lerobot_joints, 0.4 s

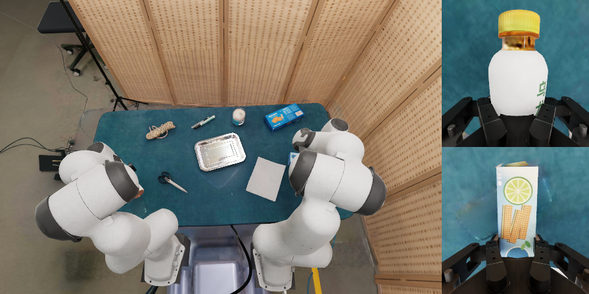R joints -10 8 -15 -142 5 149 21, 430 -455 101, -1 1 -100, -100 8 1, 44. L joints 41 -4 -5 -161 -1 157 -57, 302 471 89, 0 0 -100, 75 -67 0, 35. Camera -87 -29 1203, 46 3 -88, 4 -100 -1
{"right_j1.pos": -9.6, "right_j2.pos": 8.3, "right_j3.pos": -15.4, "right_j4.pos": -141.5, "right_j5.pos": 4.6, "right_j6.pos": 148.9, "right_j7.pos": 20.9, "right_grip.pos": 51, "left_j1.pos": 41.4, "left_j2.pos": -3.6, "left_j3.pos": -5.0, "left_j4.pos": -160.8, "left_j5.pos": -0.6, "left_j6.pos": 156.9, "left_j7.pos": -56.7, "left_grip.pos": 41}

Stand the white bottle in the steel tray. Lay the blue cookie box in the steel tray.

{"right_j1.pos": -9.4, "right_j2.pos": 7.8, "right_j3.pos": -15.5, "right_j4.pos": -141.5, "right_j5.pos": 4.2, "right_j6.pos": 148.6, "right_j7.pos": 21.3, "right_grip.pos": 4, "left_j1.pos": 41.4, "left_j2.pos": -3.8, "left_j3.pos": -5.1, "left_j4.pos": -160.7, "left_j5.pos": -0.5, "left_j6.pos": 156.9, "left_j7.pos": -56.9, "left_grip.pos": 0}
